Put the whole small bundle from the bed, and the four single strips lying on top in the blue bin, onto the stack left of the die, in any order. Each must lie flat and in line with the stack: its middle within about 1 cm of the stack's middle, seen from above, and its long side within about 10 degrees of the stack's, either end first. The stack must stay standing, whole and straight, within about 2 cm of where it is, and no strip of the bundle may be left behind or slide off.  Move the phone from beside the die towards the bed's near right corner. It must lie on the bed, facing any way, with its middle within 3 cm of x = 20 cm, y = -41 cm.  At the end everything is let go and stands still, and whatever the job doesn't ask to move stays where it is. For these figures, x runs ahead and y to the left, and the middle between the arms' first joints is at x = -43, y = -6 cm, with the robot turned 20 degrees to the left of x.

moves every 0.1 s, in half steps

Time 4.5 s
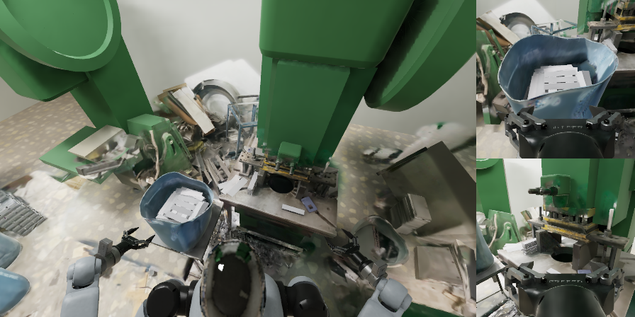C548 R614739342466528590593501536103e582751214 L381742346531559575592502461102e384706204

R498508510497498499460
R498514521495494498460
R494528540490488498463e566460497
R494538555487484495482e588446505
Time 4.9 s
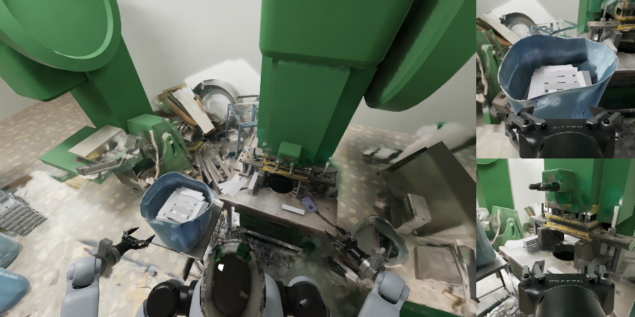C548 R613742348461532586591501540061e590747215 L381742346531559575592502461102e384706204

R492538541487488495493
R495536542489488496500
R492540552489486494500e574462533
R493542562486482493500e588452544
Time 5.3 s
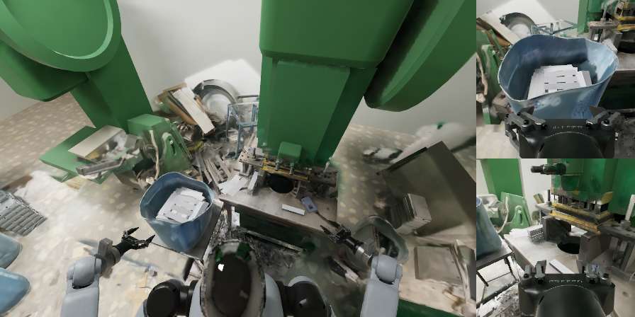C548 R612750358455541579587501549057e604740220 L381742346531559575592502461102e384706204

R495532537489488496500
R498530540491490495500
R496538550489486494500
R493542562487482490500
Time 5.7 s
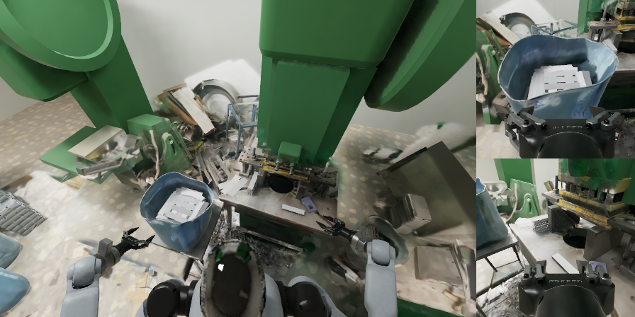C548 R610757367449549571582501557057e616734230 L381742346531559575592502461102e384706204

R498530540491490495500e548460544
R498530540491490495500e546458545
R495542548488486492500
R494544560486484489500
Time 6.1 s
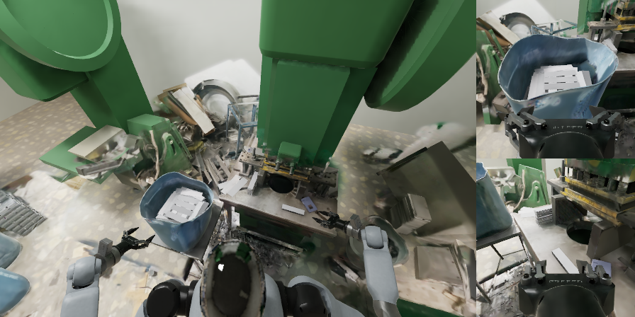C548 R608764376446556562576502565057e626725242 L381742346531559575592502461102e384706204

R500528539492490492500
R500528539492490492500
R496538550490486491500
R499540562488484488500
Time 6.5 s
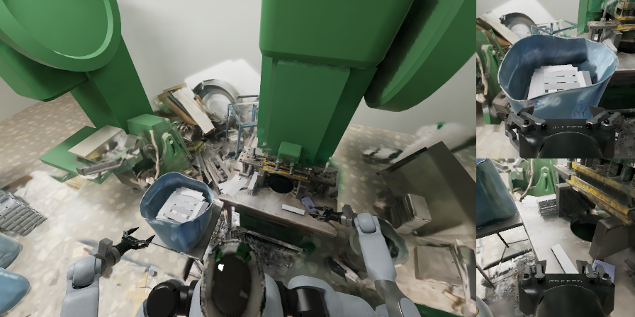C548 R607771386444563553570502572057e632718257 L381742346531559575592502461102e384706204

R505528541494492492500
R499526542494490492500
R493538549491484489500
R488536562491484491500
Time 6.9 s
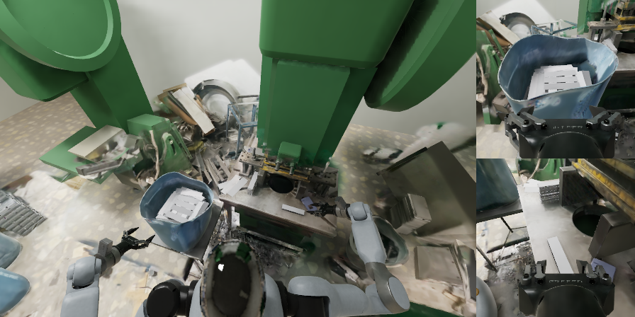C548 R606779394444571543562501578057e631721273 L381742346531559575592502461102e384706204

R486540557491482489500
R481548550489478485500
R483534536493484490500
R479532522493486490500e487492554
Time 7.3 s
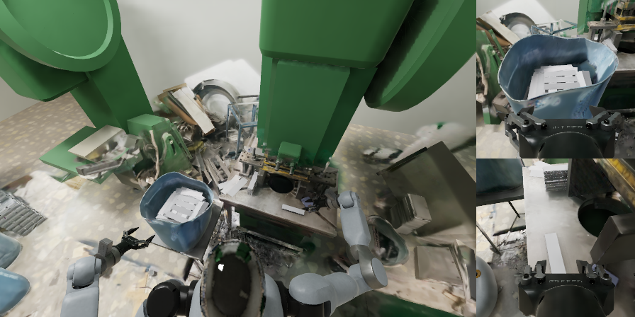C548 R603787402446578532551501586057e626726290 L381742346531559575592502461102e384706204

R485540511492484486500e490486546
R480540509493482485500
R489524505496490491500
R491518504497492493500
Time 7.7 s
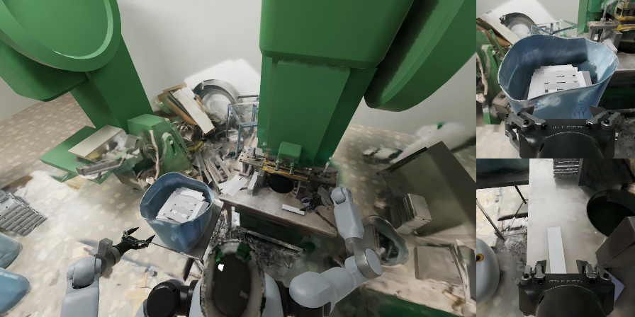C548 R600794403451584523543500590057e624724297 L381742346531559575592502461102e384706204

R493520503497492493500
R486520504496490495500e497486523
R490516502496492495500e500482520
R499514503498496495500
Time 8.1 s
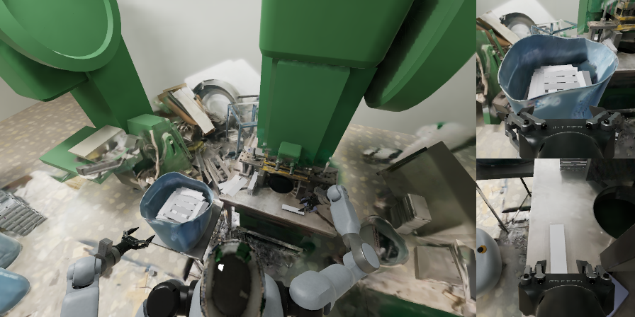C548 R598797404453586519538501593057e623723301 L381742346531559575592502461102e384706204

R499510503500496496500
R495512502498496496500
R495510502498496496500
R495510502498496496500e501484513
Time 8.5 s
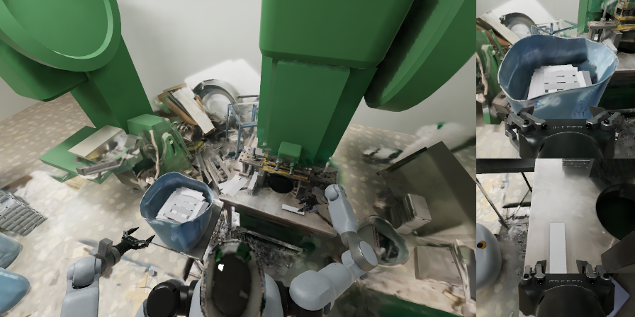C548 R597799404454587517535501594057e622723303 L381742346531559575592502461102e384706204

R496508502e504480509
R502504499
R504502498
hold
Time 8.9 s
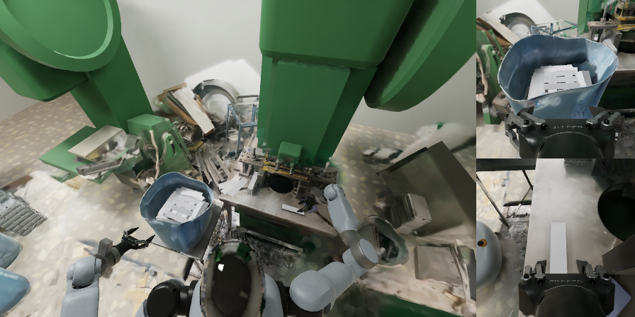C548 R597800404455588516534501594057e623721304 L381742346531559575592502461102e384706204

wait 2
R498506501
R494512501
R487522499
R481532496
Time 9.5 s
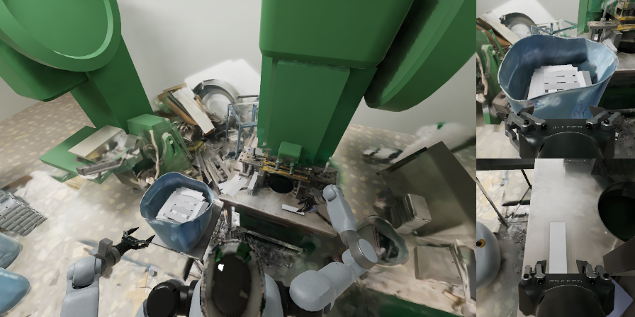C548 R595803404455588517535500594057e622721304 L381742346531559575592502461102e384706204

R481532497
R484526498e497498508
R487522501e498496510
R492522501
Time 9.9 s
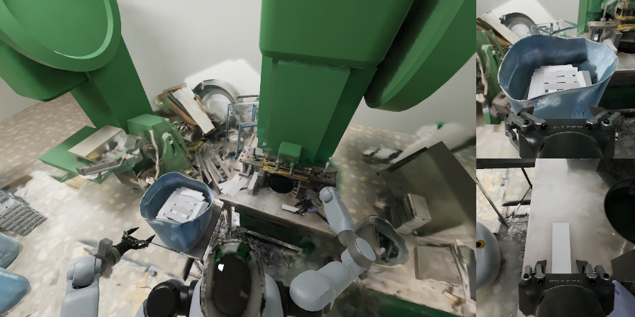C548 R592808404455588516535500594057e621722305 L381742346531559575592502461102e384706204

R495518504
R493514503
R497508499
R499506498
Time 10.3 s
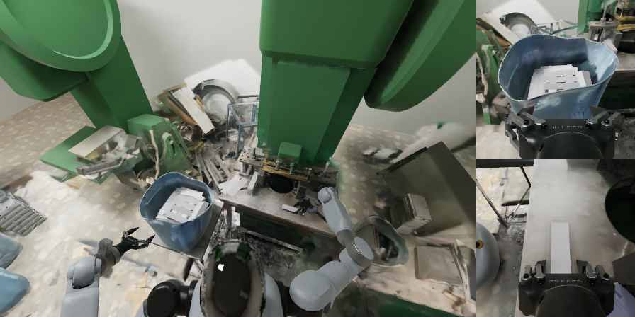C548 R591810405455588516535500594057e620723305 L381742346531559575592502461102e384706204

R499504498499500498464
R500502500499500498464
R499502498500500500474
R500500500500500500485
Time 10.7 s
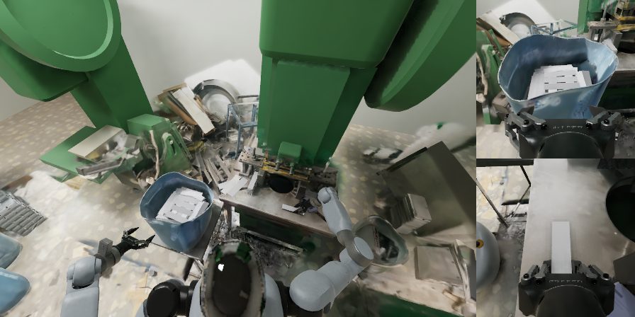C548 R591810405455588516535501594036e621723305 L381742346531559575592502461102e384706204

R500500500500500500485
R500500500500500500485
R500490500
R500480500
R500452500
R498426505
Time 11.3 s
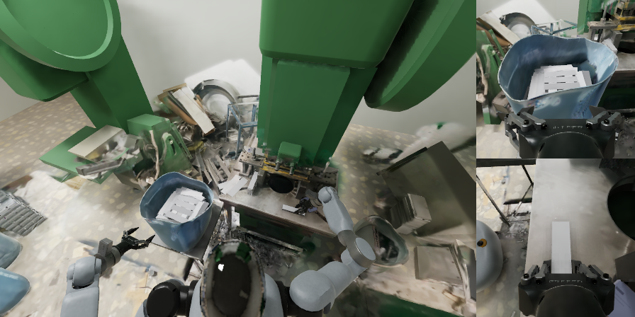C548 R592807403456589514535502594036e622722305 L381742346531559575592502461102e384706204

R497438512
R494466511
R495488504
R497490503
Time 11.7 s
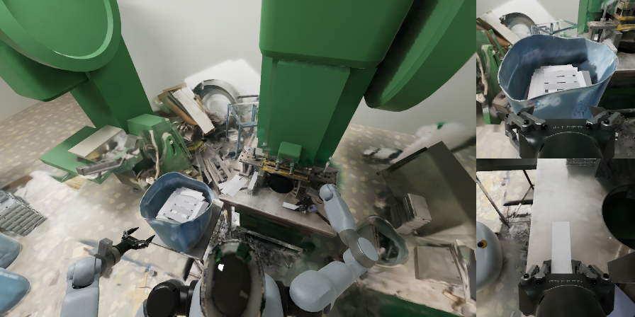C548 R592802404456589515534501594036e623720304 L381742346531559575592502461102e384706204

R498490505
R498490505
R498490505
R500492504
R499494503
hold
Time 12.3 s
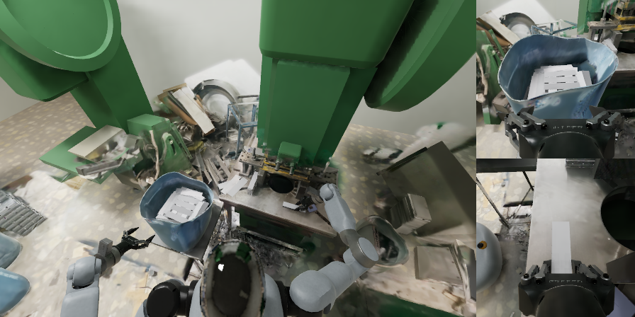C548 R592801405456588516535501594036e623719304 L381742346531559575592502461102e384706204

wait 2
R493496499500504500490
R485494500500508500490
R467488499500516500490
R453482497500524500490
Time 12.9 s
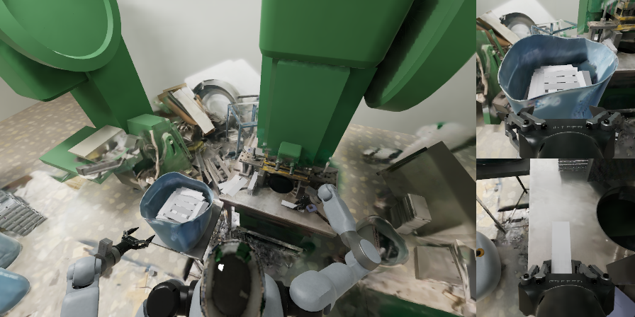C548 R588798405458588520544501590036e624719301 L381742346531559575592502461102e384706204

R437474495500528500490
R428472495500532500490
R447484495502518499490
R447486499502518499490
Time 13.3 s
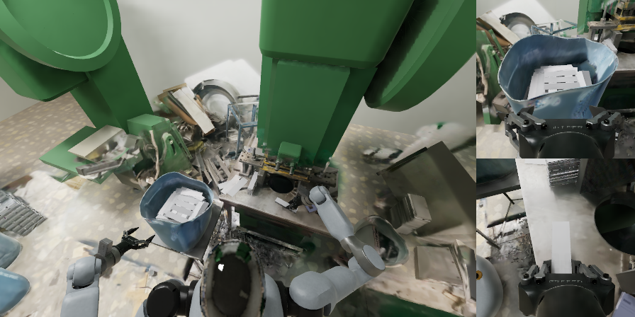C548 R576794406461588528561501579036e626718298 L381742346531559575592502461102e384706204

R445486509500530500490
R461488500498520496490
R462494504499526494490e504380544
R455496511499532494490
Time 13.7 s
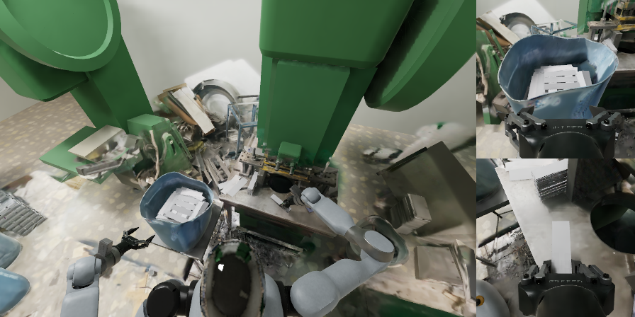C548 R567791408467588536576502565036e629698304 L381742346531559575592502461102e384706204

R459494507499518494490
R449492508498516496490e479458542
R446494517501530497490
R453492517503520497490
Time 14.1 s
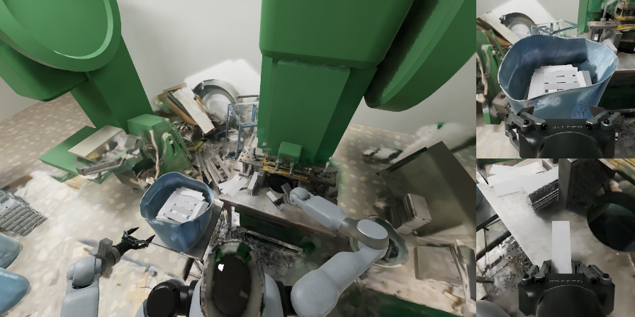C548 R557789411476588540586501550036e625690312 L381742346531559575592502461102e384706204

R441490511500518500490e474488540
R443492519499528498490e464486551
R451490517503518497490
R446490515502518499490
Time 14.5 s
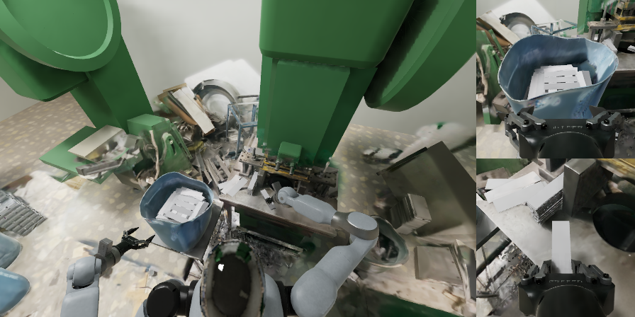C548 R547788413483589543594501535036e619689320 L381742346531559575592502461102e384706204

R446490522502530499490e454490553
R447490519502520499490e457482550
R449488518503520497490
R452490526502532495490
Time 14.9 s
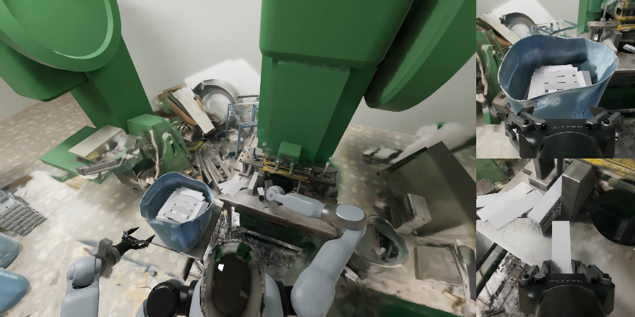C548 R537786416492589546599501515036e611687329 L381742346531559575592502461102e384706204

R452492521502520499490
R447490528503520501490
R456494539501532497490
R458494534501522497490
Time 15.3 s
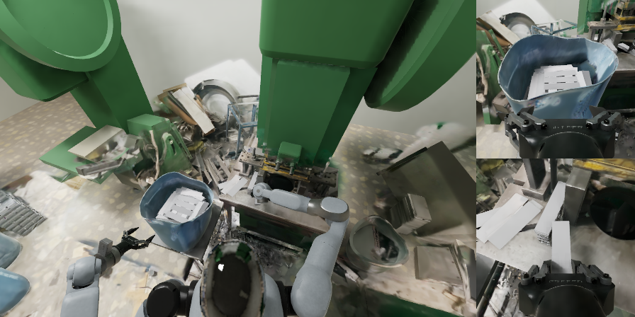C548 R526784421500589546600501498036e599689339 L381742346531559575592502461102e384706204

R459494540502520499490
R472498554503532497490
R471496548504524498490
R474498551502518499490e445530524
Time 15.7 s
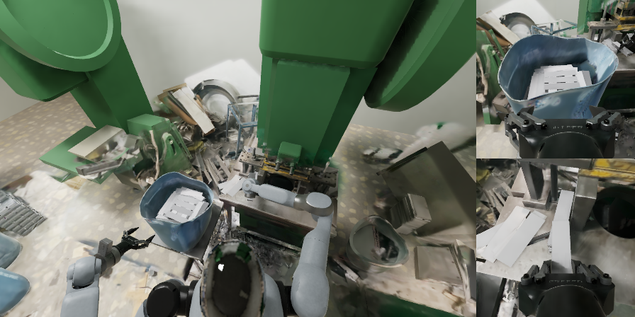C548 R519783428508589546598501482036e586692346 L381742346531559575592502461102e384706204

R493502558501522497490e444534521
R492502556502522499490
R494500546502516499490
R504500540502512499490
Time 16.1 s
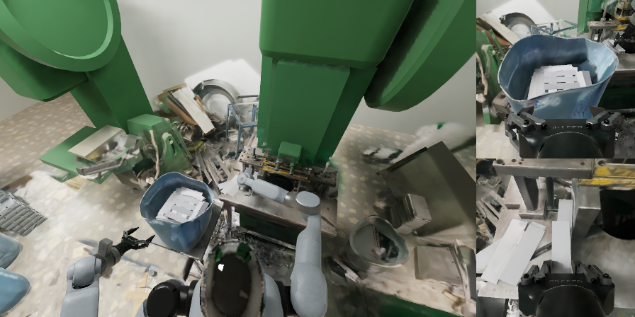C548 R517783437513589544595501470036e577696349 L381742346531559575592502461102e384706204

R511502535501510497490
R510502528501508497490
R508502523e484518503
R505500517e489518500
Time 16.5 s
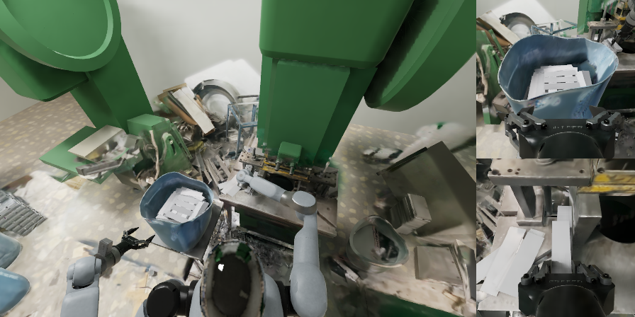C548 R518783442515589544594501466036e573697350 L381742346531559575592502461102e384706204

R508502514502504499490
R507502515
R509500516501504497490
R509500516
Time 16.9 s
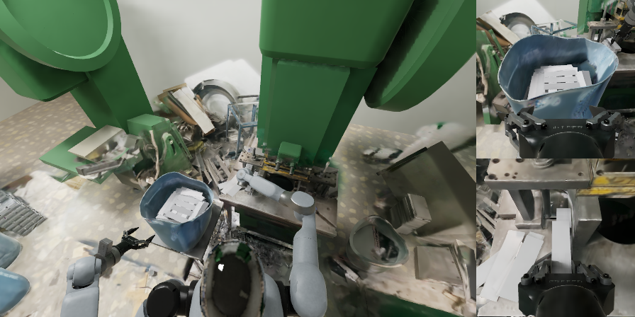C548 R519784444516589543593501464036e572698350 L381742346531559575592502461102e384706204

R508500512
R506502508
R504500505
R504500505
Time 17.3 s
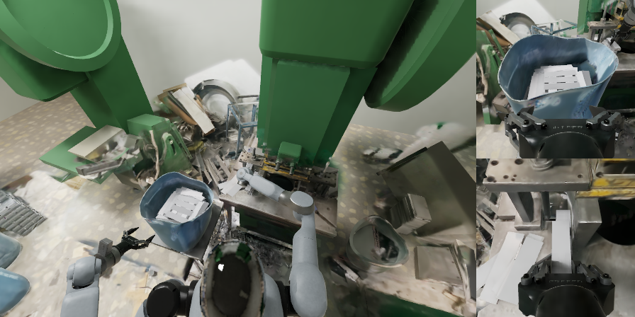C548 R519784445516589543593501463036e571699350 L381742346531559575592502461102e384706204

R504500505
R504500505
hold
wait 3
R505504506
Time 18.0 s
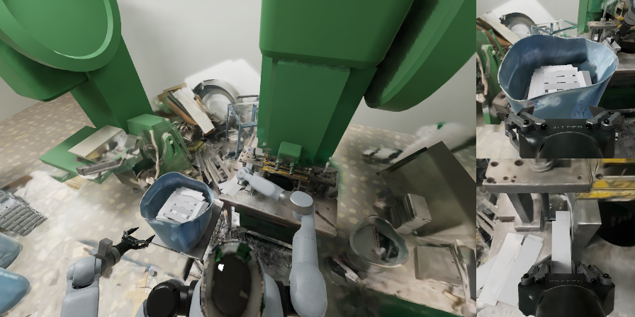C548 R520784445517588544593500463036e570699350 L381742346531559575592502461102e384706204

R509506516
R517508528
R524510535
R527512536
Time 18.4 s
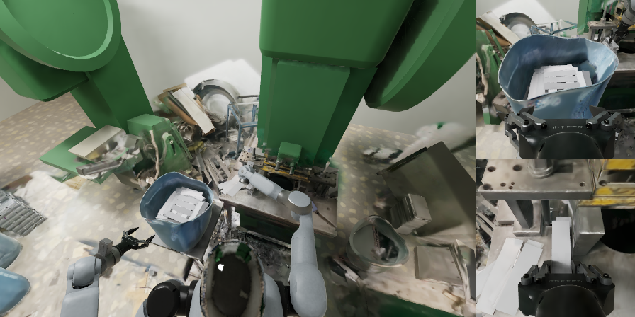C548 R522785451516588544593501464036e568700351 L381742346531559575592502461102e384706204

R526514534
R517514523e485518500
R510514513e491518500
R502512504
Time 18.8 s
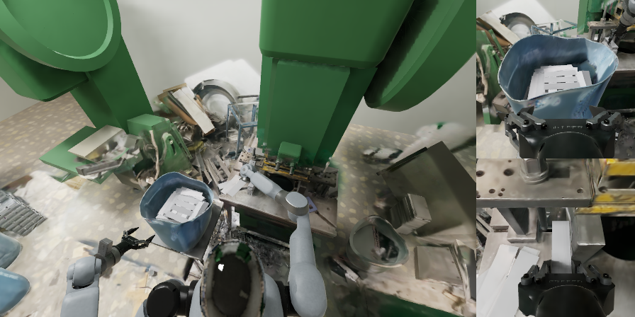C548 R525788455517588544593500463036e566702351 L381742346531559575592502461102e384706204

R500508504
R501504502
hold
R501502497500500500514
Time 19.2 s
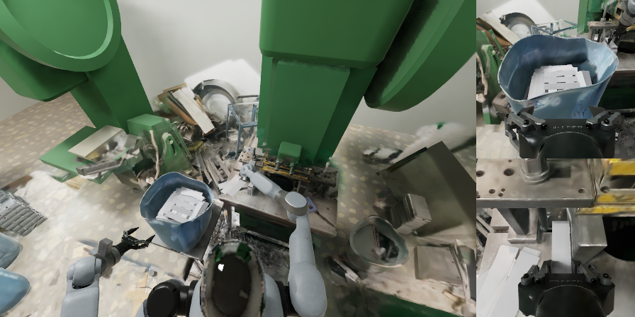C548 R525788456517588544593500463037e565702351 L381742346531559575592502461102e384706204

R501502497500500500514
R501504497500500500512
R501506497
R501506497
